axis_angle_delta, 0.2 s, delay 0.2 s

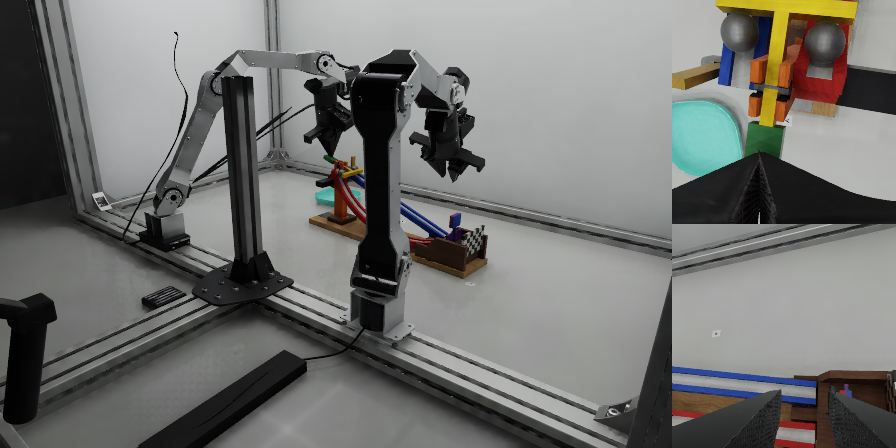R 376 -218 207, 60 15 -79, -2 -98 -21, 27. L 416 146 196, 28 13 -95, -96 2 -28, 0. Camera -594 -693 500, 72 59 -36, 63 -78 0

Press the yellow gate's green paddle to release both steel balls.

right position: 0.0 0.0 0.0; rotation: -0.53 -0.76 -0.37 0.1; gripper: 2.6
left position: -0.1 0.3 -1.4; rotation: 0.43 0.72 -0.55 0.4
